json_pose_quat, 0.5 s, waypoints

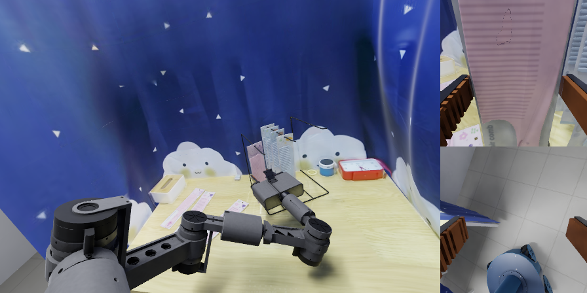R 314 -486 417, 56 1 -83, -44 -85 -30, 68. L 579 545 155, 28 96 0, 96 -28 0, 59. Base. Head 56 32. Camera 161 33 596, 44 80 -40, 79 -56 -24
{"right": {"position": [0.314, -0.486, 0.417], "rotation": [0.084, -0.919, 0.263, -0.281], "gripper": 0.068}, "left": {"position": [0.579, 0.545, 0.155], "rotation": [0.425, -0.566, -0.421, -0.567], "gripper": 0.059}, "base": [0.000, 0.000, 0.000], "head": [0.978, 0.558]}

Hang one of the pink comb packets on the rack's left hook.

{"right": {"rotation": [0.083, -0.919, 0.264, -0.280]}, "left": {"position": [0.585, 0.566, 0.156], "rotation": [0.427, -0.565, -0.422, -0.566], "gripper": 0.068}, "head": [0.976, 0.559]}
